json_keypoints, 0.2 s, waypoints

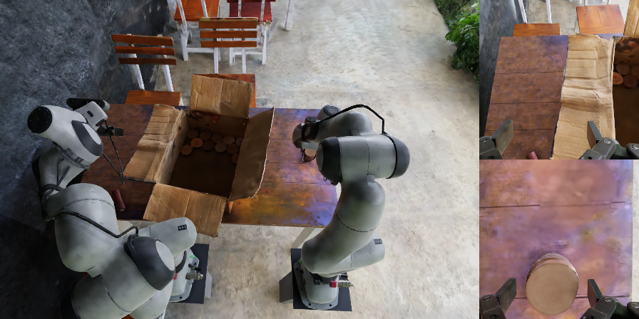R 539 -298 56, 9 0 -100, -2 -100 0, 83. L 379 526 389, 49 -1 -87, -2 -100 0, 87. Camera -188 20 1242, 49 2 -87, 5 -100 0
{"right": {"points": [528.8, -297.9, 175.2, 540.1, -246.6, 55.5, 538.1, -350.0, 55.7]}, "left": {"points": [319.9, 527.2, 493.6, 377.8, 472.5, 389.2, 380.2, 579.2, 389.2]}}

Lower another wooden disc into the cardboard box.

{"right": {"points": [526.3, -298.9, 172.7, 539.7, -246.6, 53.6, 538.1, -350.4, 53.1]}, "left": {"points": [319.9, 527.2, 493.5, 377.9, 472.3, 389.2, 380.3, 579.3, 389.1]}}
